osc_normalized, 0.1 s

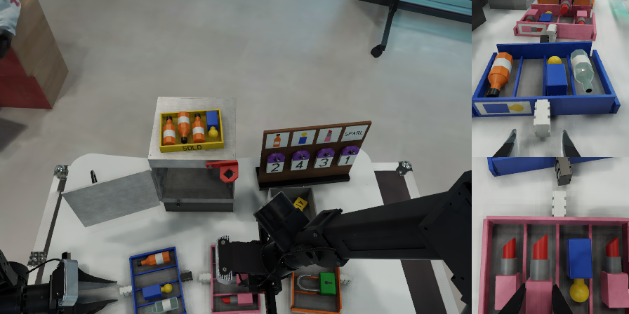R 208 -39 48, 1 51 -86, 100 1 1, 18. L 199 216 23, 18 -93 -31, -98 -19 0, 30. Camera -28 -5 780, 57 -3 -82, -4 -100 1

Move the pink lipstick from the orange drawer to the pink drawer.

[0.002, -0.002, -0.037, 0.000, 0.000, 0.000, 1.00, 0.000, 0.000, 0.000, 0.000, 0.000, 0.000, 0.31]
